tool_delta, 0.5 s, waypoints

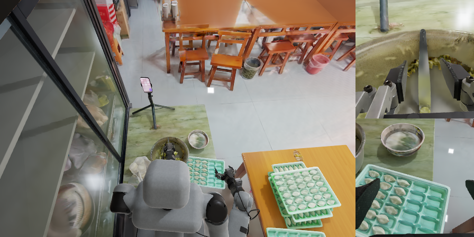R 326 1239 396, -15 58 80, 98 -1 19, 100. L -63 1385 647, -11 54 84, 99 0 13, 40. Camera 1495, 1 84 54, 100 -1 0

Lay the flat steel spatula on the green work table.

L477502527497499502495
